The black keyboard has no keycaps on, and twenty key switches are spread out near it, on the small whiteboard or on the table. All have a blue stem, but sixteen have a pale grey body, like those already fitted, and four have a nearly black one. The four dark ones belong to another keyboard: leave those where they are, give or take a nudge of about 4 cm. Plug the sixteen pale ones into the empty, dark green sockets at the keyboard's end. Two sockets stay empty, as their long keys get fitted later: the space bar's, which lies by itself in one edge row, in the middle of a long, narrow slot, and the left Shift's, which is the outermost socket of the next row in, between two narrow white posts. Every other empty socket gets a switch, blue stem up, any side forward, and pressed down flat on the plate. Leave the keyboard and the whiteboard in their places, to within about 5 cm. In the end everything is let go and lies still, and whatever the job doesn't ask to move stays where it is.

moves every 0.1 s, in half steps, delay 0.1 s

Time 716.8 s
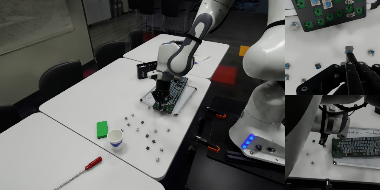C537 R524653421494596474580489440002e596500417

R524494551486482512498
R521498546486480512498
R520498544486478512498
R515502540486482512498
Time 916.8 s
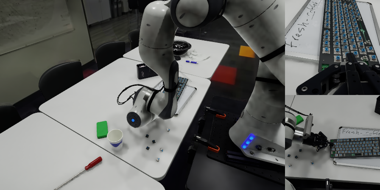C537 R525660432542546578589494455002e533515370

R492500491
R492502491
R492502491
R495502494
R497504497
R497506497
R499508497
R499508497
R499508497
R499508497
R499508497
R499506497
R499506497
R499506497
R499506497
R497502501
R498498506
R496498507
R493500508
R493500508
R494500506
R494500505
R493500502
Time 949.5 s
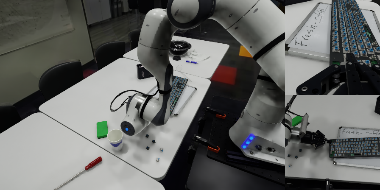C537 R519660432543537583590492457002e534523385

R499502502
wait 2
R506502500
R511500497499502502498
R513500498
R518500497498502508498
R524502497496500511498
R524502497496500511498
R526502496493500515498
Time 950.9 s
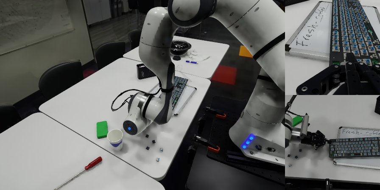C537 R520661432539540583591499458002e535521386

R522504496490502518498
R522502496489502513498
R522502496493502510498
R520502496493502508498
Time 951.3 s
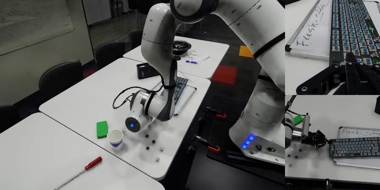C537 R520661432537544582591502458002e537519387

R520502496494502506498
R520502496494502506498
R520502496494502505498
R518502497
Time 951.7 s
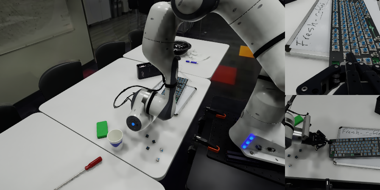C537 R521661432536546581591503458002e538518387

R513502498
R509502499
R505502497
R503500499
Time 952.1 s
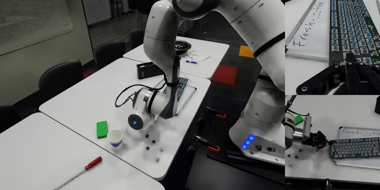C537 R522661432536547581590503457002e538517388

R503500499
hold
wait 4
R501498498500500500514
R501494498500500500509
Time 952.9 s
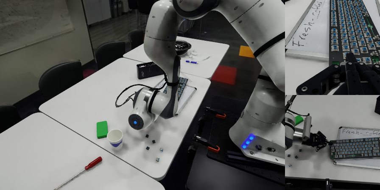C537 R523661432536547580590503457004e539516388

R503476497500500500508
R501458498
R497444489498502506500
R494434479494504511500
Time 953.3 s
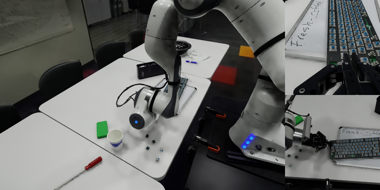C537 R524660431536548580590504457012e540514388

R490442451485510520522
R492450426477516526522
R495460436480514523520
R497466430483514522511
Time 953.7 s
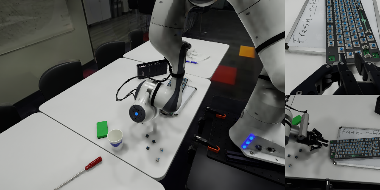C537 R522655422533560573587509453032e545506387

R497474424483516522500
R496480413481516521500
R492480407480518523500
R492478407478518523500
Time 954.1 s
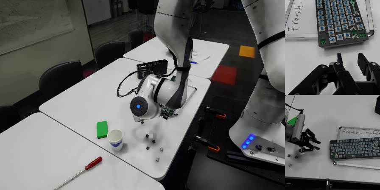C537 R521655410530572563583514445034e550500386

R490478411479518521500
R492478412479520521500
R490478411479520521500e527462473
R492480413479520521500e525464474
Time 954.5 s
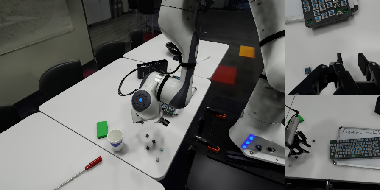C537 R519655395525583550575515436034e553495385

R490480413479520519500
R490480411479520519500
R490480413480520517500
R489490415480522517500
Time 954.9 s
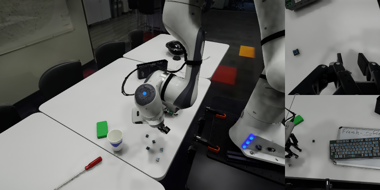C537 R518654380520591536567514427034e556492383

R489498415478522516500
R488506417478522516500
R488518417477522514500
R488530419475522513500
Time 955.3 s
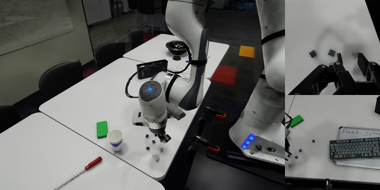C537 R517655366514597522558510419034e556492383

R489532436480518510500
R488542446482516509500
R487548456485512508500
R484546470488510505500
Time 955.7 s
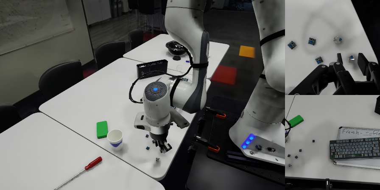C537 R518659355510599508549502413034e554495385

R481548481492506504500
R476546488497504503500
R477544495
R477542501
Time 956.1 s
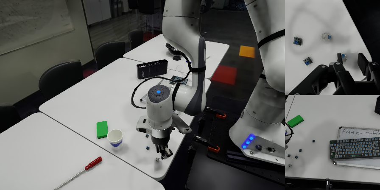C537 R518663352509600502545498411034e551500388

R475538505
R475536507
R476530509506498502500
R477530512506498502500
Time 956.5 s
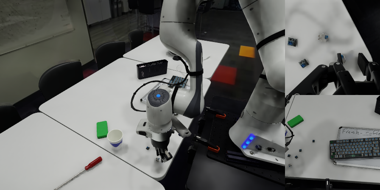C537 R518666351509600501544497410034e548503389

R477530512506496502500
R477528512506496502500
R477528512506496502500
R477524512506496502500
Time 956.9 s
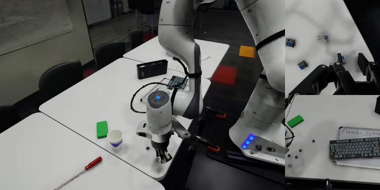C537 R518668351509600501544497410034e547505389

R479520512508496502500
R479518512508496502500
R479516512508496502500
R479514512508496502500
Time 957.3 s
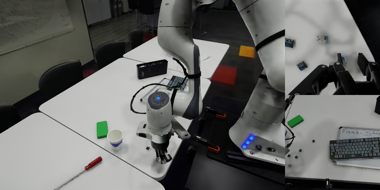C537 R518669351509600501544497410034e546506389

R479514512506496500500
R482514511506498500500
R487510507
R496508507
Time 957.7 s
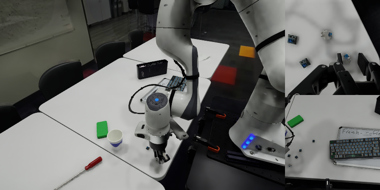C537 R515670351507600503546499411034e545506388

R501504504
R503500505
R503498503
R504496501
